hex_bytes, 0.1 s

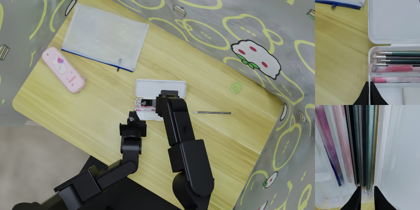R 64 1243 133, 24 96 15, 5 -16 99, 16. L -91 1254 91, 3 60 80, 100 2 -4, 2. Camera 1278, 0 99 10, 100 0 0

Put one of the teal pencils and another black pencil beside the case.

800800800800800800D3081B8097FB7FA81D7F1FFF
